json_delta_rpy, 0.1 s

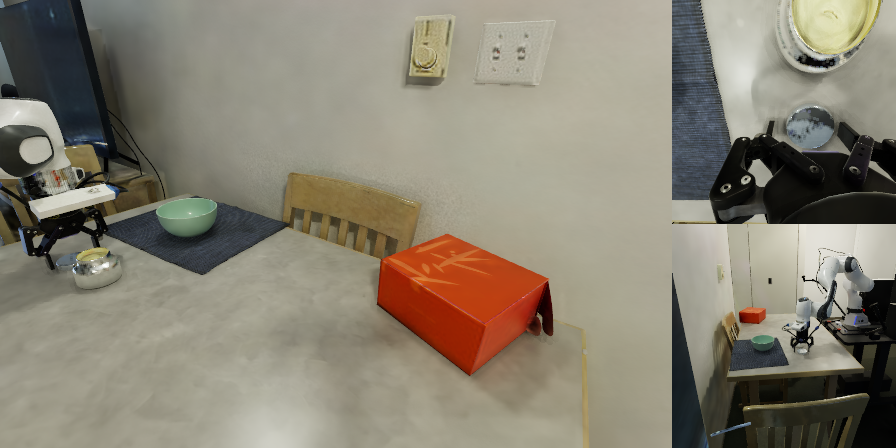R 538 404 8, 0 -1 -100, -100 0 0, 87. Camera 313 -445 414, 77 49 -41, 55 -83 3

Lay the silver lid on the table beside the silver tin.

{"arm": {"position": {"x": -0.2, "y": 0.0, "z": 13.5}}}
